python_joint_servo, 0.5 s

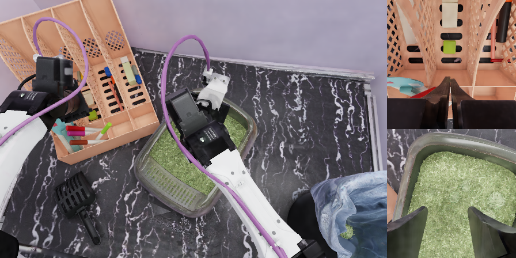R joints 40 138 134 -52 29 44, 478 20 137, 69 -6 -73, -18 -98 -9, 61. L joints 3 113 94 -43 -15 -24, 460 360 121, 44 27 -85, 52 -86 0, 0. Camera 229 2 775, 33 5 -94, 15 -99 0
right.servo_j([0.699, 2.417, 2.345, -0.914, 0.504, 0.770])
right.gripper.move(0.061)
left.servo_j([0.057, 1.969, 1.649, -0.754, -0.254, -0.423])
left.gripper.move(0.000)

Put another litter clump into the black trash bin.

right.servo_j([0.706, 2.515, 2.438, -0.971, 0.560, 0.846])
